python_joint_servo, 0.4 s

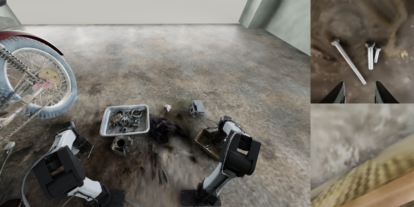R joints -28 107 68 -51 0 48, 286 -404 17, 0 0 -100, -97 -25 0, 6. L joints 34 93 60 -51 -1 -114, 247 423 58, 9 8 -99, 52 85 12, 32. Camera -46 -13 825, 66 0 -75, 0 -100 0
right.servo_j([-0.488, 1.867, 1.184, -0.891, 0.000, 0.833])
right.gripper.move(0.006)
left.servo_j([0.600, 1.615, 1.048, -0.882, -0.010, -1.994])
left.gripper.move(0.032)

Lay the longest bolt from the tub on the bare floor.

right.servo_j([-0.484, 1.887, 1.180, -0.886, -0.005, 0.833])
right.gripper.move(0.000)
left.servo_j([0.608, 1.633, 1.013, -0.831, -0.001, -2.052])
